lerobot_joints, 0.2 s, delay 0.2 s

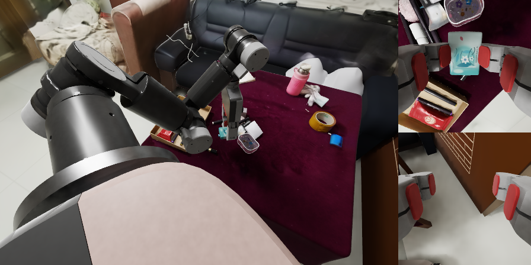R joints -108 91 -112 111 -28 -49 -154, 538 -418 40, 75 -1 -66, -1 -100 1, 106. L joints -125 -98 99 -100 2 129 15, 421 428 126, 10 -1 -100, -46 -89 -3, 40. Torso joints 118. Base. Head 58 52. Camera 42 66 776, 33 52 -79, 85 -53 0
{"right_j1.pos": -108.4, "right_j2.pos": 91.0, "right_j3.pos": -111.6, "right_j4.pos": 110.8, "right_j5.pos": -28.1, "right_j6.pos": -49.1, "right_j7.pos": -154.3, "right_grip.pos": 100, "left_j1.pos": -124.6, "left_j2.pos": -97.8, "left_j3.pos": 99.4, "left_j4.pos": -99.7, "left_j5.pos": 1.5, "left_j6.pos": 129.4, "left_j7.pos": 14.6, "left_grip.pos": 38, "t1.pos": 118.1, "forward.pos": 0.0, "left.pos": 0.0, "turn_left.pos": 0.0, "pan.pos": 58.0, "tilt.pos": 51.9}

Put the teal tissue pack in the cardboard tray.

{"right_j1.pos": -108.4, "right_j2.pos": 91.0, "right_j3.pos": -111.6, "right_j4.pos": 110.8, "right_j5.pos": -28.1, "right_j6.pos": -49.1, "right_j7.pos": -154.3, "right_grip.pos": 100, "left_j1.pos": -122.8, "left_j2.pos": -96.2, "left_j3.pos": 97.7, "left_j4.pos": -100.7, "left_j5.pos": 1.1, "left_j6.pos": 129.4, "left_j7.pos": 17.6, "left_grip.pos": 37, "t1.pos": 118.1, "forward.pos": 0.0, "left.pos": 0.0, "turn_left.pos": -0.1, "pan.pos": 57.9, "tilt.pos": 51.9}
